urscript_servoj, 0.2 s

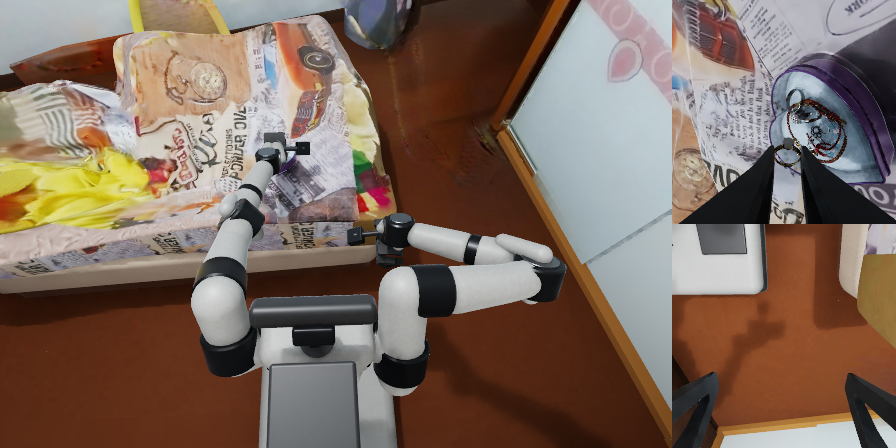R joints -53 73 -74 -142 -6 59 -58, 294 -180 118, -4 0 -100, 100 -2 -4, 89. L joints -53 -3 -36 -25 -41 11 -31, 691 138 67, 60 0 -80, -80 0 -60, 18. Camera -156 -25 1171, 45 -2 -89, -3 -100 0
servoj([-0.9279, 1.2758, -1.2996, -2.4748, -0.1034, 1.0319, -1.0173]) # right
rq_move(3) # right
servoj([-0.9188, -0.0491, -0.6361, -0.4287, -0.7233, 0.1886, -0.5350]) # left
rq_move(203) # left

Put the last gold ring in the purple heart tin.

rq_move(1) # right
servoj([-0.8514, -0.0248, -0.5537, -0.5188, -0.8297, 0.2094, -0.5808]) # left
rq_move(215) # left
